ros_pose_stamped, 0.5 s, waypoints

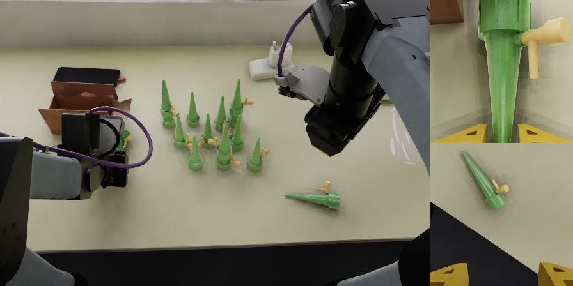R 244 -195 221, 12 -13 -98, 73 -66 18, 34. L 320 196 16, 62 -8 -78, -11 -99 1, 12. Camera -118 3 705, 58 -2 -81, 0 -100 2
right_pose: {position: {x: 0.2439, y: -0.1949, z: 0.2213}, orientation: {x: 0.912, y: 0.400, z: 0.028, w: 0.085}}
right_gripper: {position: 0.0343}
left_pose: {position: {x: 0.3196, y: 0.1964, z: 0.0155}, orientation: {x: 0.942, y: -0.048, z: 0.331, w: 0.023}}
left_gripper: {position: 0.0119}

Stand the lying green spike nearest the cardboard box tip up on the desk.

right_pose: {position: {x: 0.2472, y: -0.1903, z: 0.2031}, orientation: {x: 0.872, y: 0.477, z: -0.026, w: 0.106}}
right_gripper: {position: 0.0337}
left_pose: {position: {x: 0.2773, y: 0.2031, z: 0.0330}, orientation: {x: 0.962, y: -0.064, z: 0.266, w: 0.003}}
left_gripper: {position: 0.0000}
